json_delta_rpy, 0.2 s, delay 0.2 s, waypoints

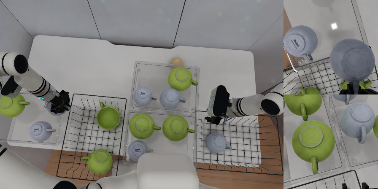R 300 -195 194, 7 24 -97, 98 -20 3, 32. L 271 367 226, -10 -14 -98, 95 -30 -6, 10. Camera 104 59 1032, 29 3 -96, 9 -100 0

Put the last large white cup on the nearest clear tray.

{"right": {"position": {"x": -23.9, "y": -45.0, "z": -16.1}, "rotation": {"roll": 4.7, "pitch": -0.9, "yaw": -1.8}, "grip": 0.52}, "left": {"position": {"x": -10.9, "y": 51.7, "z": 15.4}, "rotation": {"roll": -3.9, "pitch": 1.4, "yaw": 2.4}, "grip": 0.00}}
